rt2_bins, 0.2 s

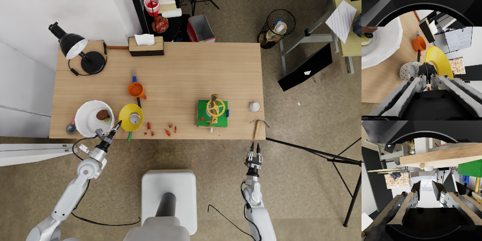R 459 -563 54, 95 -24 -19, 25 97 7, 31. L 600 229 132, 83 -40 -39, 18 -48 86, 3. Camera 474 -110 1127, 13 0 -99, -2 -100 0

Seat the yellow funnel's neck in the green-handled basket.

0 128 124 128 124 129 129 175 125 132 128 126 128 129 255
